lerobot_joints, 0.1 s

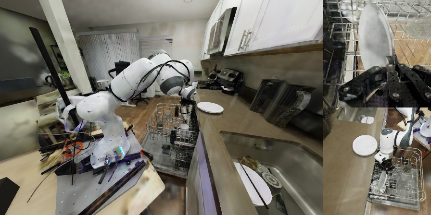R joints -43 55 53 -98 -33 145 -28, 720 98 -77, 19 36 -91, -73 67 11, 5. Camera -19 -501 362, 53 72 -45, 81 -58 1
{"j1.pos": -42.6, "j2.pos": 55.3, "j3.pos": 53.0, "j4.pos": -98.1, "j5.pos": -32.8, "j6.pos": 144.8, "j7.pos": -27.7, "grip.pos": 6}

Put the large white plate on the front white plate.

{"j1.pos": -47.0, "j2.pos": 49.7, "j3.pos": 58.1, "j4.pos": -102.0, "j5.pos": -29.1, "j6.pos": 140.7, "j7.pos": -27.4, "grip.pos": 0}
